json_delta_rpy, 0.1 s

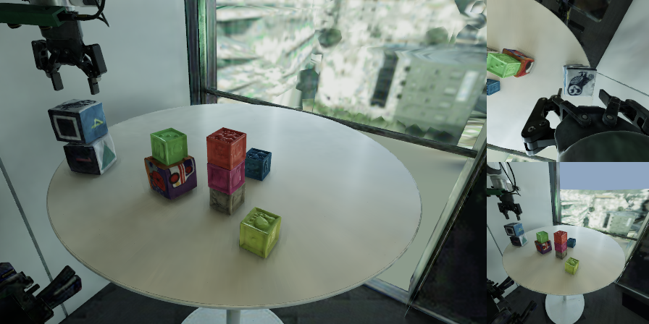R 476 262 187, 0 0 -100, -39 92 0, 87. Camera 146 -404 386, 73 47 -49, 56 -83 4

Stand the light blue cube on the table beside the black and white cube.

{"arm": {"position": {"x": -1.8, "y": -0.2, "z": -3.9}, "rotation": {"roll": 0.0, "pitch": 0.0, "yaw": -0.6}}}
